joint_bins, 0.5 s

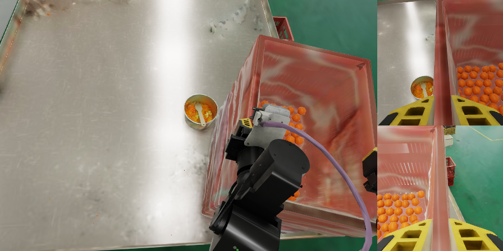R joints -19 78 130 -72 -3 -2, 282 -256 528, 90 -25 -35, -26 -96 2, 14. L joints -30 96 145 -70 -13 -6, 351 13 524, 90 -25 -35, -26 -96 2, 14. Camera 147 199 941, 43 -11 -89, -4 -99 10

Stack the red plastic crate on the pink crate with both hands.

127 128 128 127 127 128 0 127 129 129 127 127 127 0
